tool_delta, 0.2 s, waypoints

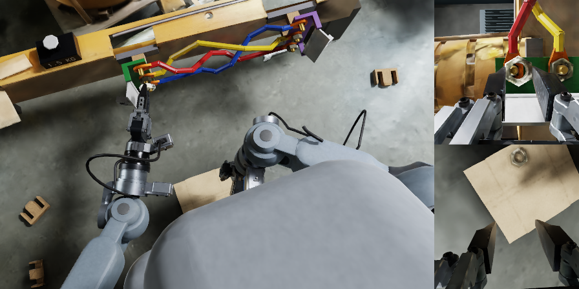R 35 1106 92, -24 96 -17, -97 -22 12, 42. L -166 867 282, 10 0 99, -1 100 0, 25. Camera 1206, 0 98 17, 100 0 0

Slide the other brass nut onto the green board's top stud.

R524511525511509497501 L499497502501500500475
